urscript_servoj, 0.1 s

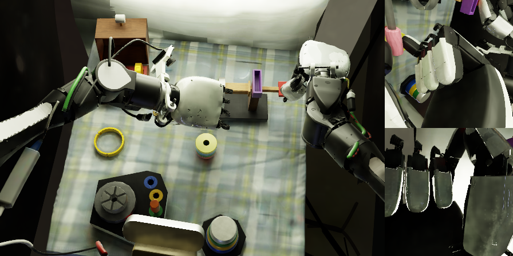R joints -13 -62 70 103 40 -138, 558 -203 108, 33 65 -68, -89 45 0, 0, tips 43 84 63, 45 58 67, 27 75 4, 41 71 -10, 53 70 -27. L joints 14 -81 84 113 -42 -8, 477 -14 87, 7 0 -100, 3 -100 0, 14, tips 20 -91 79, 20 -50 80, 19 -74 17, 37 -73 8, 51 -74 -6. Camera 11 -50 1016, 43 4 -90, 8 -100 0
servoj([-0.2325, -1.0901, 1.2192, 1.8055, 0.7010, -2.4115]) # right
rq_move(255) # right
set_thumb([0.043, 0.084, 0.063]) # right
set_index([0.045, 0.058, 0.067]) # right
set_middle([0.027, 0.075, 0.004]) # right
set_ring([0.041, 0.071, -0.010]) # right
set_little([0.053, 0.070, -0.027]) # right
servoj([0.2424, -1.4076, 1.4731, 1.9738, -0.7370, -0.1327]) # left
rq_move(217) # left
set_thumb([0.020, -0.091, 0.079]) # left
set_index([0.020, -0.050, 0.080]) # left
set_middle([0.019, -0.074, 0.017]) # left
set_ring([0.037, -0.073, 0.008]) # left
set_little([0.051, -0.074, -0.006]) # left

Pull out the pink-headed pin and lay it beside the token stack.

set_index([0.045, 0.059, 0.067]) # right
servoj([0.2455, -1.3840, 1.4258, 1.9790, -0.7081, -0.1457]) # left
rq_move(255) # left
